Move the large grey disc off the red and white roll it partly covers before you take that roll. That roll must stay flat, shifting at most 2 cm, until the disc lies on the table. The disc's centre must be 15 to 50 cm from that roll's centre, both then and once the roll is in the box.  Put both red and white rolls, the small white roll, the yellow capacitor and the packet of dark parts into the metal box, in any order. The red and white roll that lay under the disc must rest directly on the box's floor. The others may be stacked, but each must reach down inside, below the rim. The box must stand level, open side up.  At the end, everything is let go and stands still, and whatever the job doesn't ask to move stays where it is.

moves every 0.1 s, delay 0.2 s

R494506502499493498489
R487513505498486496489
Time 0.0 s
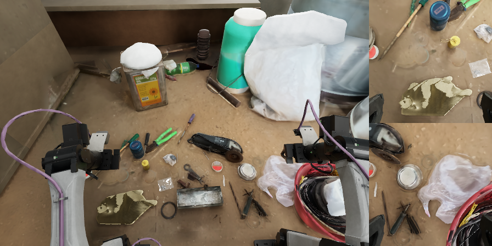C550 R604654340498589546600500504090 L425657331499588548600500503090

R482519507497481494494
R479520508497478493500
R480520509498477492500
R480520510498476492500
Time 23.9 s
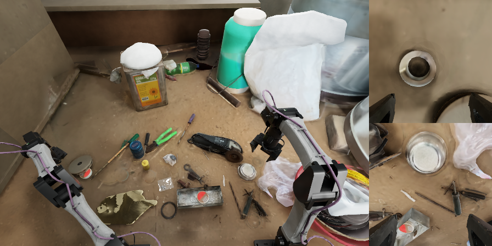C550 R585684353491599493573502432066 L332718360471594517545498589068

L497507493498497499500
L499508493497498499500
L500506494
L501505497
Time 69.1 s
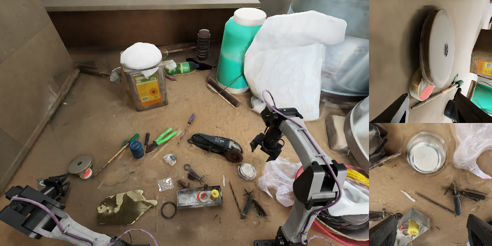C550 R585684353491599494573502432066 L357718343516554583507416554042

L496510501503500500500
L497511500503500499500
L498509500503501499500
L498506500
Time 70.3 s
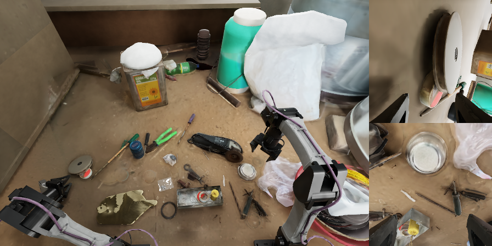C550 R585684353491599494573502432066 L357722343517552584506415552042

L498497501
L498498500
L499499500
hold
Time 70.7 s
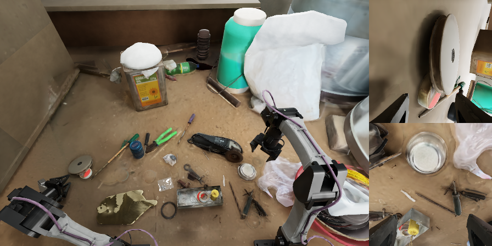C550 R585684353491599494573502432066 L356721344517551584507414551042

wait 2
L501503505500498500500
L502505510
L504508514499497499500
L505511515498496498500
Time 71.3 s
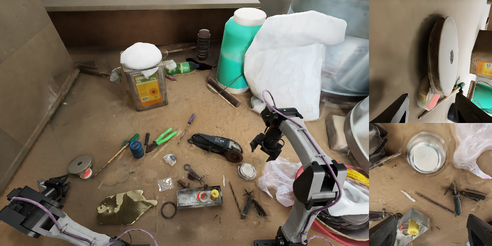C550 R585684353491599494573502432066 L354721344515551585508414550042

L508513519498496498500
L507513520498496498500
L505512519497497498500
L503510516497497499500
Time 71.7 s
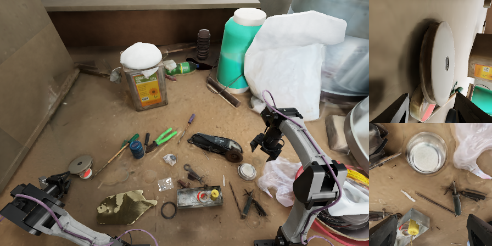C550 R585684353491599494573502432066 L356721350514549586507413549042

L502509513497497499500
L500507510497497500500
L500506509497497500500
L501507510498498500500
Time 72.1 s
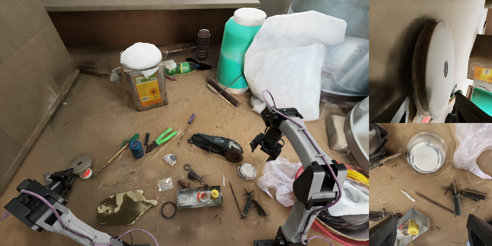C550 R585684353491599494573502432066 L357723354513550586506413549042

L501506511
L501506512
L500505511
L499503509
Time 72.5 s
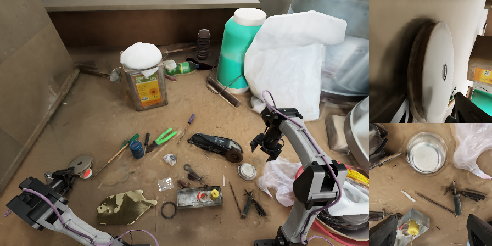C550 R585684353491599494573502432066 L357723356514550586505413550042

L498503506
L499503505
L499503505
L499503505
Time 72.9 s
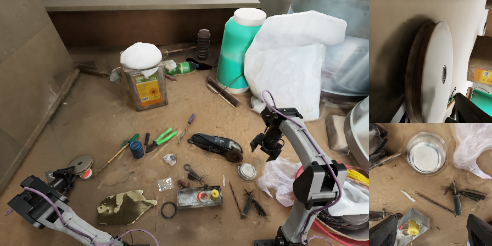C550 R585684353491599494573502432066 L357723357513550586504413550042

L499503504
L499502502
hold
hold
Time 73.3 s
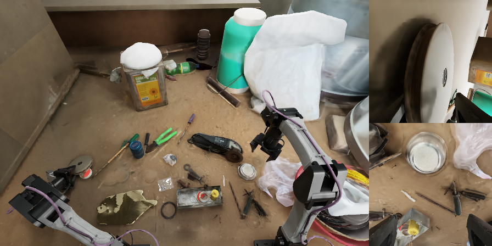C550 R585684353491599494573502432066 L357724358512551585505414551042

hold
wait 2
L500500500499500499492
L500500500499500499492
L501500499500500499484
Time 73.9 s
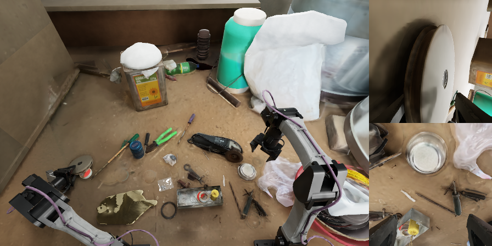C550 R585684353491599494573502432066 L357724358512551585505414551038

L502501499500500499484
L502501499500500499484
L502501499500500499486
L502502499500500499487
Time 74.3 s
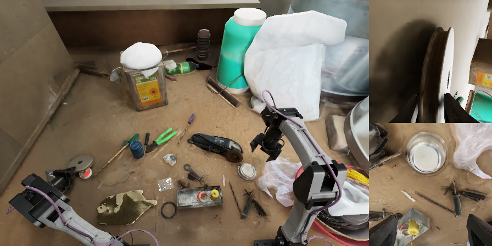C550 R585684353491599494573502432066 L356723358512551585505414550020

L502504498498500499487
L503507497496499499488
L503507497496499499492
L502507497496499499492
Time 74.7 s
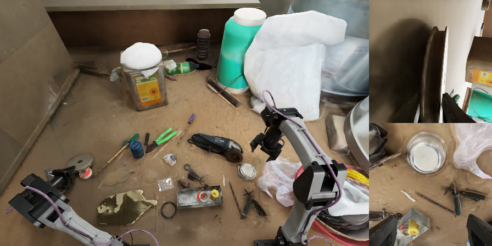C550 R585684353491599494573502432066 L356722359513548587506412548018

L502499499496499499492
L503491501497499499490
L503482504497499499490
L503474507
